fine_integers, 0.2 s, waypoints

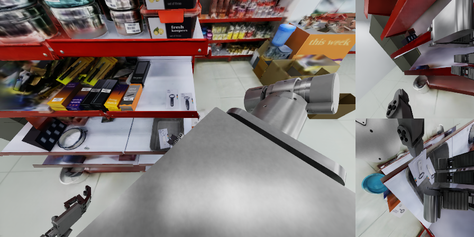R 242 -223 116, 32 3 -95, -89 35 -29, 38, tips -59 -67 136, -67 -111 133, -44 -130 133, -6 -90 64. L 494 432 -26, 84 46 -28, 41 -89 -22, 129, tips -62 47 147, -94 191 126, -74 219 119, -11 105 32. Base. Head -45 55. Camera 43 -43 804, 42 -40 -81, -70 -71 -2
24199,-22269,11617,-16253,23336,-2304,3776,-5894,-6696,13604,-6713,-11118,13301,-4375,-12993,13261,-555,-9016,6421,49440,43244,-2645,-22018,-2969,-15597,12892,-6196,4723,14662,-9418,19096,12621,-7374,21896,11916,-1118,10474,3198,0,0,0,-7841,9582

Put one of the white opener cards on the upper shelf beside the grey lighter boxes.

23250,-21957,10370,-14421,23216,-3795,4028,-5806,-6779,13510,-6657,-11002,13221,-4323,-12879,13194,-559,-9007,6390,49456,43301,-2530,-22111,-2939,-15564,12900,-6162,4709,14657,-9457,19158,12600,-7361,21876,11927,-1110,10473,3225,2,-2,4,-7822,9584
